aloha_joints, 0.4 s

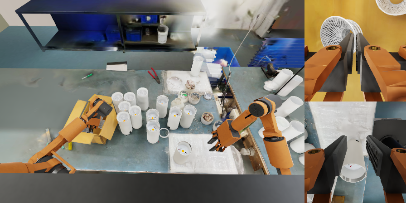R joints 122 -67 -104 -103 43 123 118, 329 -294 236, 0 14 -99, -100 0 0, 29. L joints -109 -91 123 -69 9 97 -30, 487 396 89, 0 36 -93, 0 -93 -36, 3. Torso joints 150. Base. Camera 58 1 943, 61 0 -79, 1 -100 0
[-1.903, -1.593, 2.142, -1.206, 0.154, 1.693, -0.531, 0.05, 2.129, -1.169, -1.817, -1.799, 0.755, 2.150, 2.058, 0.39, 0.150, 0.000, 0.000, 0.000]

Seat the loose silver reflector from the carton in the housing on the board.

[-1.925, -1.582, 2.147, -1.392, 0.144, 1.883, -0.476, 0.00, 2.129, -1.169, -1.817, -1.799, 0.755, 2.150, 2.058, 0.41, 0.150, 0.000, 0.000, 0.000]
